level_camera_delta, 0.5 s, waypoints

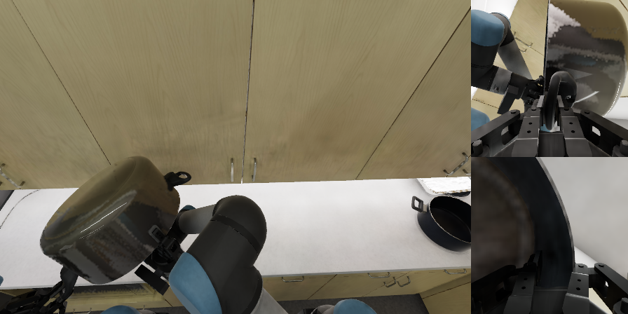R -181 499 226, -12 -99 8, 85 -14 -51, 17. L -402 633 131, 72 -31 62, -56 -79 25, 14. Camera 1074, 1 75 67, 100 -2 0

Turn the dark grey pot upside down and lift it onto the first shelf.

R505504499504499506483 L499497502503500506486
